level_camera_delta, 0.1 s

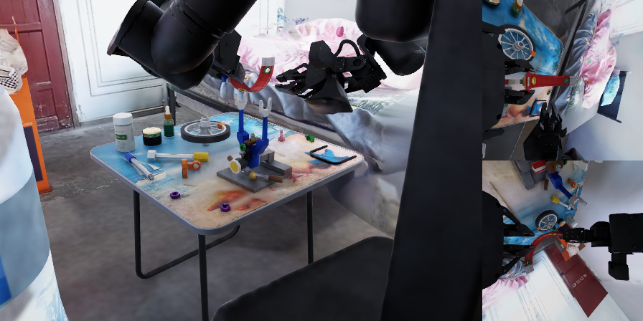R 105 261 1087, -83 22 51, 18 -77 62, 17. L -20 240 1073, 53 58 61, 81 -13 -58, 41. Camera 461, 0 40 92, 100 0 0

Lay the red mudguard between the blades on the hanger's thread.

R500499501500500500501 L502493486505502498459
